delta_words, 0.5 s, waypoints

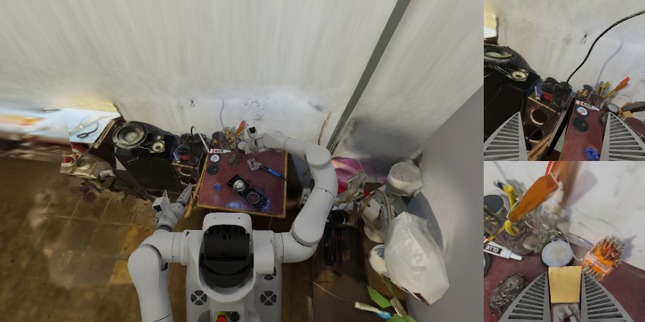R 48 1263 876, -17 85 49, 94 0 33, 46. L -292 1113 532, 3 39 92, 94 -33 11, 117. Camera 1349, 0 85 53, 100 -1 0

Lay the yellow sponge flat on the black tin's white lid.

R left 32 down 18 away 51 tipaway 0 close 2 L right 0 tipaway 0 open 2
